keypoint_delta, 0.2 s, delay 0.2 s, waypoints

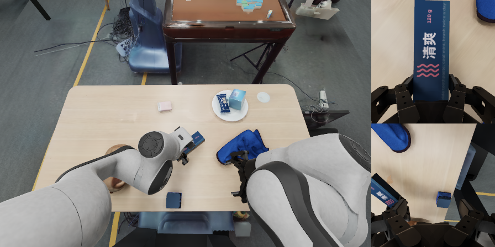R 146 549 35, -38 92 -6, 12 -1 -99, 85. L -30 701 159, 19 97 16, 63 1 -78, 51. Camera 794, -1 92 39, 100 1 0

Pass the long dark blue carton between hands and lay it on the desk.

R480525513497498499498499499 L501488453478499523534500465
